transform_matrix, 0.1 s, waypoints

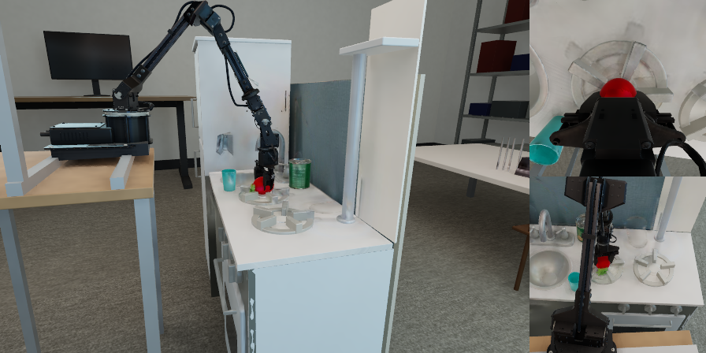R 315 -59 35, -1 0 -100, 13 -99 0, 37. Camera 65 -795 269, 31 91 -27, 95 -32 0
matrix: 0.991 0.132 -0.011 0.315 0.132 -0.991 -0.004 -0.059 -0.012 0.003 -1.000 0.035; gripper: 0.037

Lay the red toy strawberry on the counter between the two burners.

matrix: 0.992 0.125 -0.016 0.299 0.125 -0.992 -0.002 -0.071 -0.016 0.000 -1.000 0.074; gripper: 0.000
